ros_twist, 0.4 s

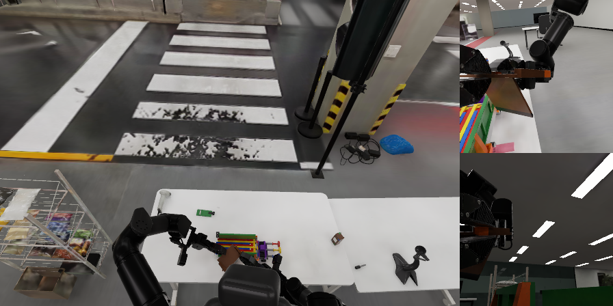R 342 -35 192, 47 79 39, 14 38 -92, 11. L 348 61 228, -23 -89 -40, 14 37 -92, 5. Camera -95 78 1398, 69 -4 -72, -2 -100 3

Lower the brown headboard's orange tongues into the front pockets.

right_twist: {linear: {x: -0.001, y: 0.000, z: 0.001}, angular: {x: 0.00, y: -0.01, z: 0.00}}
right_gripper: {position: 0.025}
left_twist: {linear: {x: 0.000, y: 0.000, z: 0.000}, angular: {x: 0.00, y: 0.00, z: 0.00}}
left_gripper: {position: 0.000}
